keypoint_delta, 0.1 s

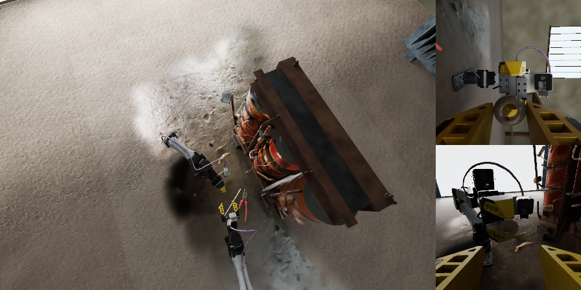R 64 1136 -7, -21 -7 98, 98 1 21, 56. L 42 1141 71, 61 4 -79, 2 -100 -4, 33. Camera 1395, 1 96 29, 100 -1 0

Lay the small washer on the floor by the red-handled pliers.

R498509499492501495491499500 L498505493490532493492466490
